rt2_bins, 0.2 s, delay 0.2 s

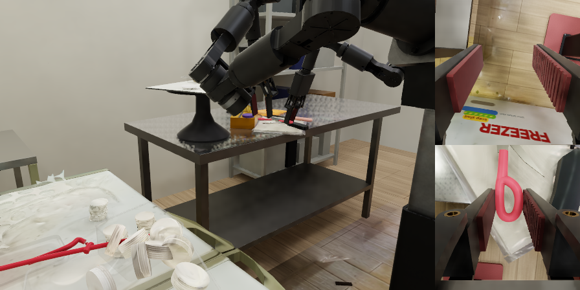R 646 -232 59, 30 3 -95, 9 -100 -1, 27. L 454 134 170, 4 -23 -97, -98 -17 0, 49. Camera -324 926 394, 75 -59 -29, -62 -79 -1

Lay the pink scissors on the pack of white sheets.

0 128 128 122 128 128 128 255 128 128 128 128 128 128 106
